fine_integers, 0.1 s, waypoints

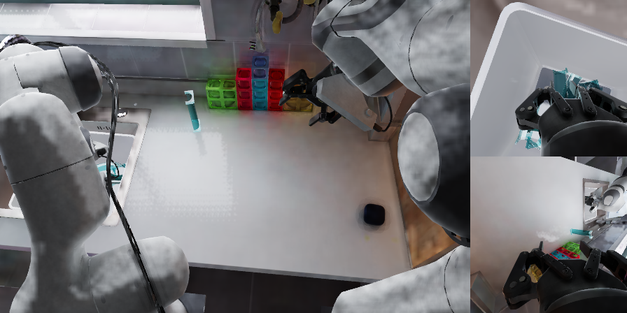R 470 -52 401, 0 57 -82, 18 81 56, 88. L 333 534 65, -38 -6 -92, -26 96 5, 45. Camera -106 -12 1117, 53 11 -84, 10 -99 -6
47042,-5247,40054,-2640,-29339,-9215,8760,33262,53389,6466,3782,-27164,31,4539

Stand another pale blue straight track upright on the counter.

47089,-5249,40081,-2589,-29399,-9167,8760,33371,53556,5147,3917,-27434,46,4586
